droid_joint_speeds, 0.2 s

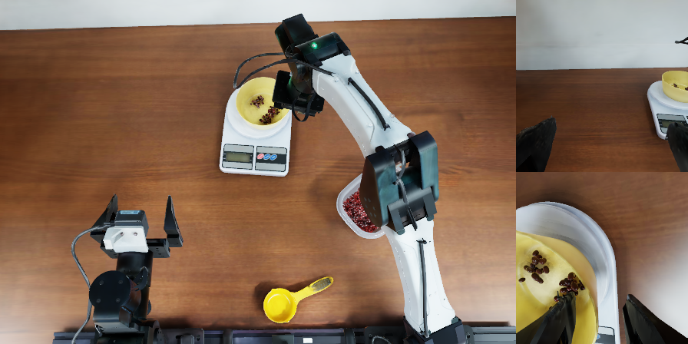R joints 23 142 130 -66 -5 35, 486 -28 78, 15 16 -98, -18 -97 -18, 34. L joints -1 2 1 -6 -1 1, 244 246 185, 99 1 -13, 1 -100 0, 95. Camera 41 31 905, 34 2 -94, -1 -100 -2

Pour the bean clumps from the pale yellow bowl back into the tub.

[-0.01, 0.00, -0.02, 0.01, 0.00, -0.01, 0.68, 0.00, 0.00, 0.00, 0.00, 0.00, 0.00, 0.00]
